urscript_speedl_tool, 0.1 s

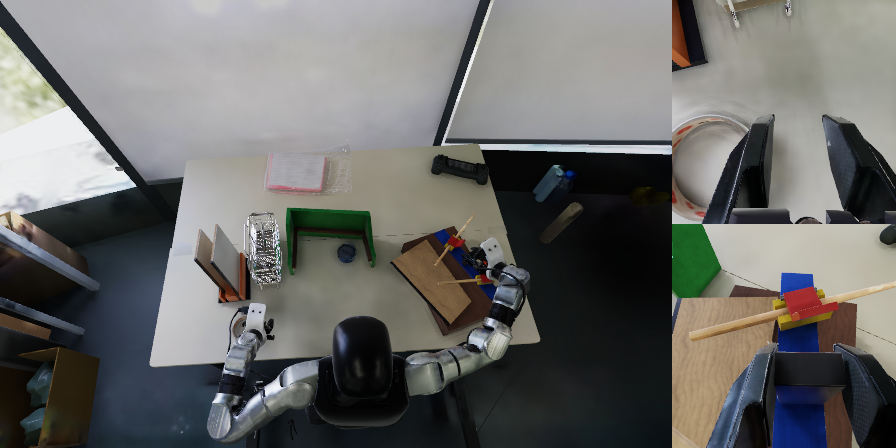R 374 1001 453, -45 53 72, 85 0 53, 32. L -230 1109 290, 13 75 65, 99 -3 -16, 30. Camera 1175, -2 87 49, 100 2 0

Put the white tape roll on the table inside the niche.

speedl(in_tool([0.000, 0.000, 0.000, 0.01, -0.04, 0.01]), a=5) # right
rq_move(255) # right
speedl(in_tool([-0.049, -0.053, -0.038, 0.05, -0.07, -0.05]), a=5) # left
rq_move(161) # left
